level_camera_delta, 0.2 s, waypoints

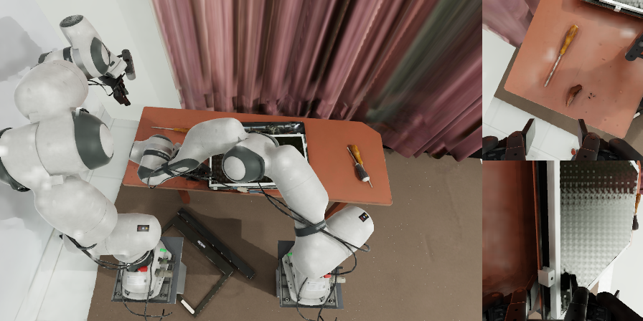R -112 1139 517, 81 58 -5, 58 -81 2, 41. L -437 882 740, 10 99 4, 30 0 -95, 54. Camera 1171, 1 88 47, 100 -2 0

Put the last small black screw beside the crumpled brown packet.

R496491507504497492462 L502501502499500501501
